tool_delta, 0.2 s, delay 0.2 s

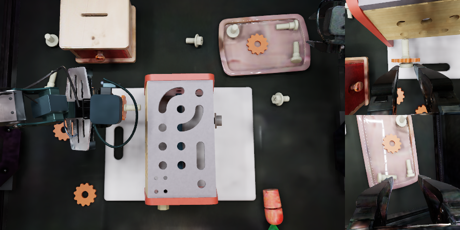R 300 598 258, -47 83 30, 2 -33 94, 44. L -128 601 88, 52 84 13, 2 14 -99, 23. Camera 698, -1 99 12, 100 1 0

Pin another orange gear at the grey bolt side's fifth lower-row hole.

R468519520507501505499 L500500500500500500477
